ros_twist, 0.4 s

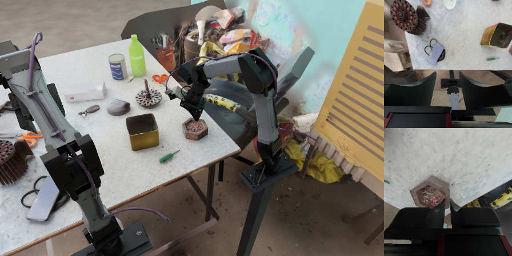R 355 -190 50, 17 21 -96, 75 -67 -1, 12. L 273 352 310, 49 1 -87, 1 -100 0, 62. Camera -426 276 829, 64 -36 -68, -49 -87 0

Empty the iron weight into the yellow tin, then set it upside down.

right_twist: {linear: {x: 0.003, y: 0.002, z: 0.016}, angular: {x: 0.00, y: 0.00, z: 0.00}}
right_gripper: {position: 0.000}
left_twist: {linear: {x: -0.014, y: -0.081, z: -0.029}, angular: {x: -0.39, y: -0.10, z: 0.10}}
left_gripper: {position: 0.062}
